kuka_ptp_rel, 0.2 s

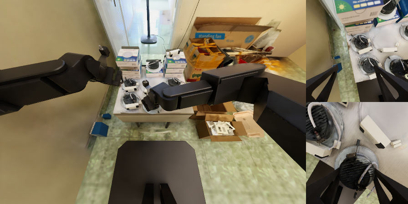R joints -64 13 101 -111 -73 -66 59, 463 30 32, 23 17 -96, 57 -82 0, 74. L joints 64 -55 -79 126 72 57 -60, 531 227 150, 49 -10 -87, -21 -98 -1, 93. Torso joints 200. Base. Camera 221 27 463, 51 0 -86, 0 -100 0

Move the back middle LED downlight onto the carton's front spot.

R: PTP_REL {A1 0.58, A2 0.13, A3 0.14, A4 0.66, A5 0.19, A6 0.35, A7 -0.54}
R: GRIP(68.3)
L: GRIP(94.8)
